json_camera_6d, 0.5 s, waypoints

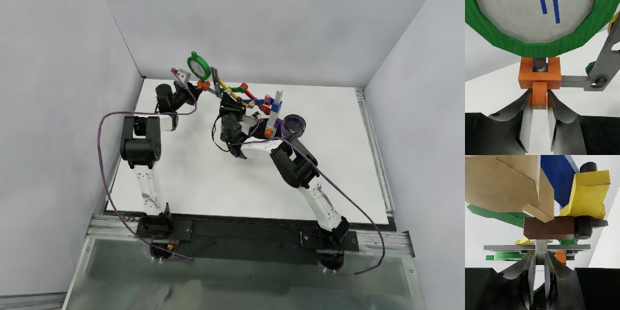R -24 -237 970, 15 -90 41, -1 42 91, 12. L -148 -286 1029, 58 -70 42, 82 47 -33, 16. Camera 930, 0 -47 -88
{"right": {"position": [-0.024, -0.237, 0.970], "rotation": [0.989, 0.142, -0.050, -0.014, 0.416, 0.909], "gripper": 0.012}, "left": {"position": [-0.148, -0.286, 1.029], "rotation": [-0.034, -0.534, -0.845, 0.816, 0.473, -0.332], "gripper": 0.016}}

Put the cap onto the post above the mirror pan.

{"right": {"position": [-0.024, -0.236, 0.970], "rotation": [0.989, 0.140, -0.051, -0.012, 0.416, 0.909], "gripper": 0.000}, "left": {"position": [-0.159, -0.270, 1.020], "rotation": [-0.032, -0.537, -0.843, 0.821, 0.467, -0.328], "gripper": 0.000}}
